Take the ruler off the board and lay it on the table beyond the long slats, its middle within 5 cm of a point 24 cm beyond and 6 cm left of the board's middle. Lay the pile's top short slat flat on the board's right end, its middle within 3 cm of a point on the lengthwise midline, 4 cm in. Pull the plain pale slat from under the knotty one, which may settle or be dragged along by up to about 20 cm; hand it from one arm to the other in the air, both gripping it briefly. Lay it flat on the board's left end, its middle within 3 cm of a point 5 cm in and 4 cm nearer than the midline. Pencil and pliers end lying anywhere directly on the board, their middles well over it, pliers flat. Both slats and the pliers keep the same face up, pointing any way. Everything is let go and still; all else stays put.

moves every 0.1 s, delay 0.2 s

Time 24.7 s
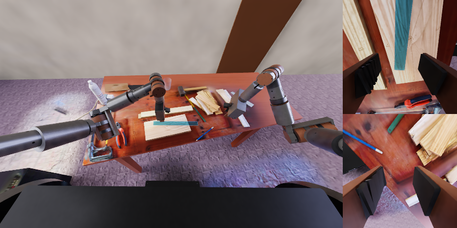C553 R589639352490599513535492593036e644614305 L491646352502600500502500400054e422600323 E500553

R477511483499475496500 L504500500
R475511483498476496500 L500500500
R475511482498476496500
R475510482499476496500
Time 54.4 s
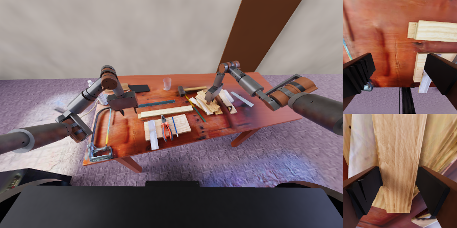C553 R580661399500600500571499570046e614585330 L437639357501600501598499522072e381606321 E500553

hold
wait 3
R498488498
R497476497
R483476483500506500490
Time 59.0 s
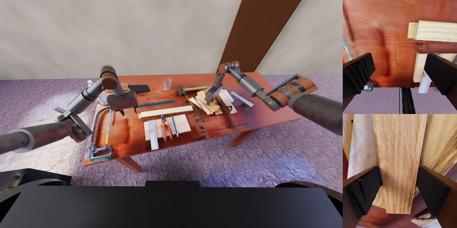C553 R580661398501600500569499573046e614585329 L437639357501600501598499522072e381606321 E500553

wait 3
R498488498
R497476497
R483476484501507501490
R469480470501513501490
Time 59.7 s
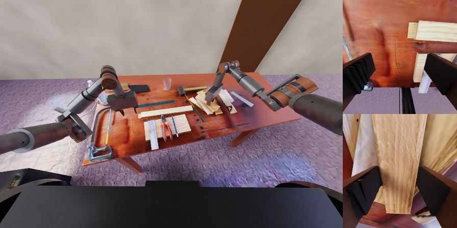C553 R579658397501600499568500573046e615585329 L437639357501600501598499522072e381606321 E500553

R462492461500513500490
R457499458500514500490
R456502456500514500490
R456501456500514500490
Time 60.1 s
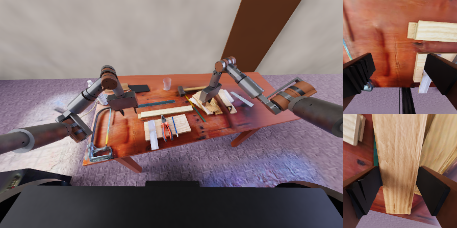C553 R565651384500600501582500558046e616590327 L437639357501600501598499522072e381606321 E500553

R456501456500514500490
R455501457500514500490e470523486
R455501456500515501490e466523483
R454501455500515501490
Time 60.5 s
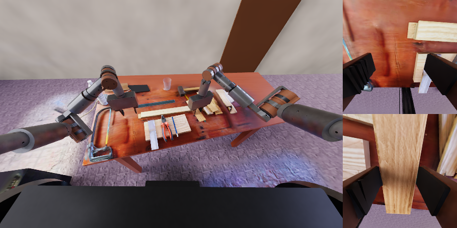C553 R546651365501600501593499537046e607598323 L437639357501600501598499522072e381606321 E500553

R460504461500512500490
R465507466500511501490
R481516480500506501490
R494524494
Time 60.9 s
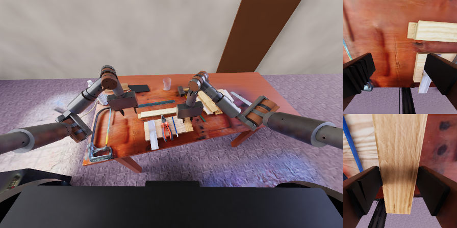C553 R528652348500600501599500515046e594606317 L437639357501600501598499522072e381606321 E500553

R500520499
R501514499
R500507499
hold
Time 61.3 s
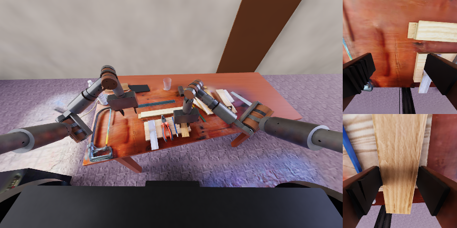C553 R524660345499600501599501512046e592610313 L437639357501600501598499522072e381606321 E500553

hold
hold
R501500500500500500514
R500500500500500500513
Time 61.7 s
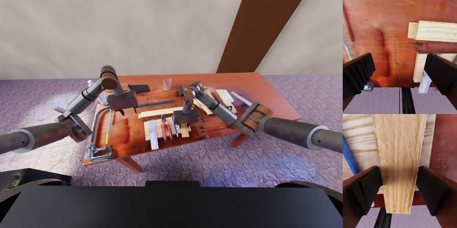C553 R524661344499600501599501512046e592610312 L437639357501600501598499522072e381606321 E500553

R500500500500500500509
hold
hold
hold
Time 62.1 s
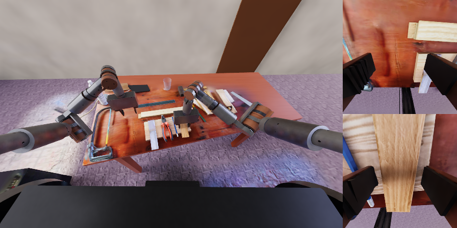C553 R524661345499600501599501512059e592610313 L437639357501600501598499522072e381606321 E500553

R500490500
R500480501
R506470503500499500514
R514462505500499500514
R530469511500497500500
R543478516500495500500
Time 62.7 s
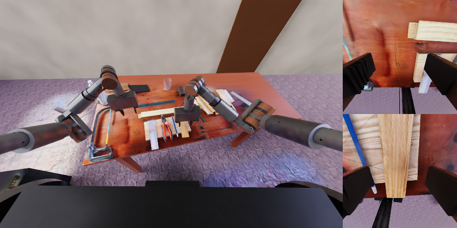C553 R527652344500600500599500514071e594607315 L437639357501600501598499522072e381606321 E500553

R545484516500496499500
R543486515500496499500
R533489511500497500500
R524492508500498500500
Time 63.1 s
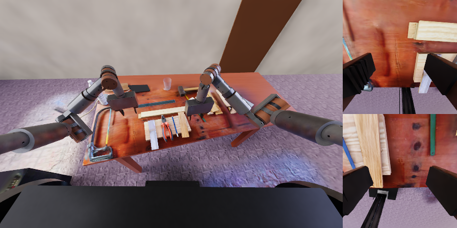C553 R544643350501600500598500520072e605604320 L437639357501600501598499522072e381606321 E500553

R512496504
R503499501
hold
hold
